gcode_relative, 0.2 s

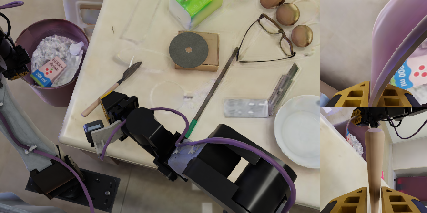R 200 203 519, 42 85 -32, 41 13 90, 10. L 262 505 360, -5 1 -100, 70 -71 -4, 3. Camera 1 5 1311, 27 8 -96, 25 -97 -1

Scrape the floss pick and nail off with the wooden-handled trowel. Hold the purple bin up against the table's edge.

T1 G91 G1 X0.0 Y0.0 Z0.0 A0.0 B0.0 C0.0 S0.0
T2 G91 G1 X0.7 Y0.2 Z0.6 A0.5 B-0.2 C0.0 S0.0
